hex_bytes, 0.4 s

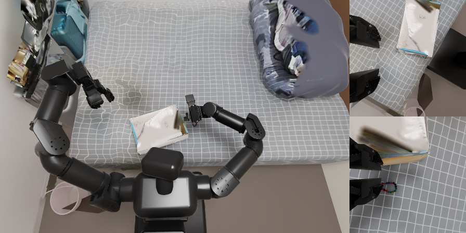R 104 1192 444, -6 97 25, 98 0 22, 18. L -373 876 410, 3 99 -9, -86 -2 -51, 50. Camera 1360, 0 93 36, 100 0 0

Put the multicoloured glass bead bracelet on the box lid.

7919229C37E87F2859C92800800800800800800634
